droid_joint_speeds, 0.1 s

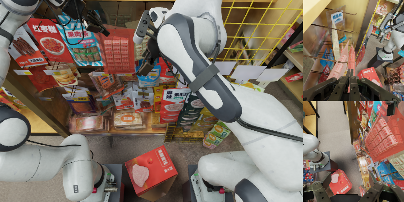R joints 5 -33 21 -112 35 99 -53, 319 54 1154, 10 49 -87, 98 -20 0, 88. L joints -73 -29 60 -92 -17 85 62, 468 199 1183, -6 -68 -73, -98 -11 18, 3. Camera -152 18 1682, 51 -1 -86, 0 -100 1

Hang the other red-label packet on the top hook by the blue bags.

[0.00, 0.00, 0.00, 0.00, 0.00, 0.00, 0.00, 0.00, -0.02, 0.01, 0.02, 0.02, 0.00, -0.03, 0.01, 0.99]
